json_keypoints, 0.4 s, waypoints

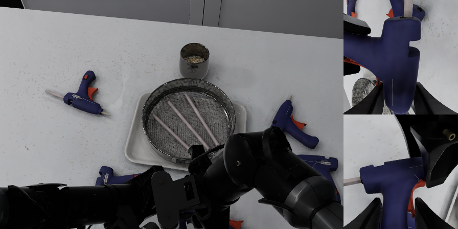R 227 -42 124, 3 29 -96, 92 36 14, 30. L 248 10 89, 42 -65 -64, -41 49 -77, 30. Camera 4 -47 718, 56 10 -82, 17 -98 0
{"right": {"points": [222.6, -76.9, 238.2, 203.6, -50.7, 120.0, 249.5, -32.6, 127.1]}, "left": {"points": [197.4, 87.5, 165.5, 237.4, 22.2, 69.8, 257.8, -2.7, 108.5]}}

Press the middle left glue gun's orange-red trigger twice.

{"right": {"points": [223.1, -76.1, 238.9, 183.9, -58.3, 117.0, 272.7, -23.9, 131.5]}, "left": {"points": [196.4, 87.2, 165.4, 242.9, 14.0, 81.8, 251.2, 4.4, 97.2]}}
